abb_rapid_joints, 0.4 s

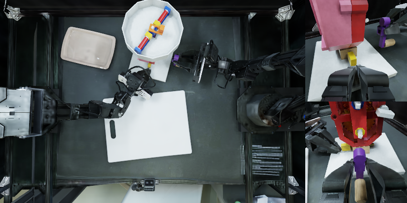R joints -46 22 59 -32 -73 10, 202 -109 75, 23 96 -18, 96 -25 -9, 18. L joints 0 33 30 -68 -58 27, 166 5 27, 77 -54 -35, -57 -82 1, 0. Camera 15 -8 701, 3 -1 -100, 0 -100 1
T_ROB_R: MoveAbsJ [-45.9,21.5,59.0,-31.6,-72.8,10.0], vmax, fine, tool0;
T_ROB_R: g_MoveTo 17.5;
T_ROB_L: MoveAbsJ [0.2,32.8,29.9,-67.8,-58.4,26.5], vmax, fine, tool0;
T_ROB_L: g_MoveTo 0.0;

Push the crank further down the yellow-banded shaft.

T_ROB_R: MoveAbsJ [-49.2,18.6,56.2,-38.5,-70.0,31.6], vmax, fine, tool0;
T_ROB_R: g_MoveTo 0.0;
T_ROB_L: MoveAbsJ [0.7,34.0,29.7,-68.7,-57.2,26.4], vmax, fine, tool0;
